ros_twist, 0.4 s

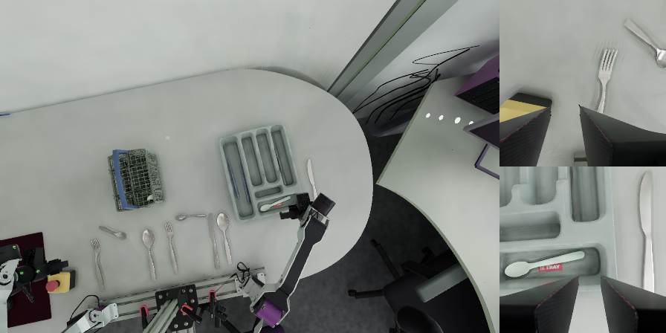R 264 -533 99, 25 -1 -97, -2 -100 1, 23. L 223 376 129, -9 0 -100, 7 -100 0, 25. Camera 348 -358 1094, 10 -2 -99, -20 -98 0

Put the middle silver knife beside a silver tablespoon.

right_twist: {linear: {x: 0.028, y: -0.107, z: -0.004}, angular: {x: -0.01, y: 0.01, z: -0.01}}
right_gripper: {position: 0.024}
left_twist: {linear: {x: 0.000, y: 0.000, z: 0.000}, angular: {x: 0.00, y: 0.00, z: 0.00}}
left_gripper: {position: 0.026}
